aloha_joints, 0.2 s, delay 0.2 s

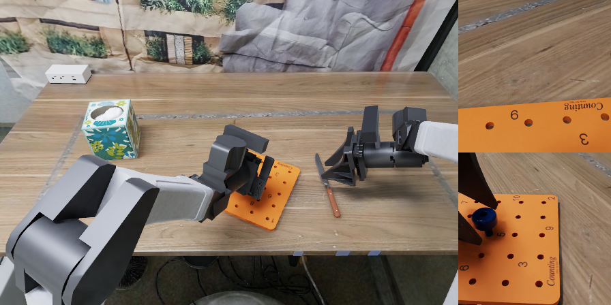R joints -16 118 81 -34 -64 -68, 441 -231 60, 38 83 -41, 91 -42 -2, 42. L joints -33 116 65 23 1 1, 448 -39 37, 74 -49 -46, -56 -83 -2, 70. Camera -14 25 611, 69 -2 -72, -4 -100 -1
[-0.573, 2.027, 1.138, 0.410, 0.009, 0.025, 0.94, -0.271, 2.054, 1.410, -0.593, -1.119, -1.180, 0.57]

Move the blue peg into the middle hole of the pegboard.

[-0.571, 1.746, 1.006, 0.275, 0.012, 0.023, 0.94, -0.271, 2.054, 1.410, -0.593, -1.119, -1.180, 0.57]
